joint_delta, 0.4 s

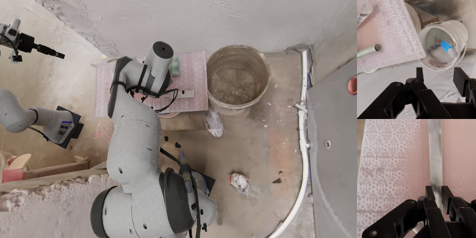R joints 5 -2 30 -131 41 126 71, 368 -95 347, -24 46 -85, 90 44 -1, 18. L joints -27 -48 24 -160 -19 127 2, 350 349 438, 15 -57 -81, 7 82 -56, 48. Camera 225 -518 1149, 7 25 -97, 39 -90 -20

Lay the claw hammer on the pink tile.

R504515506493505535505482 L500500500500500500500501
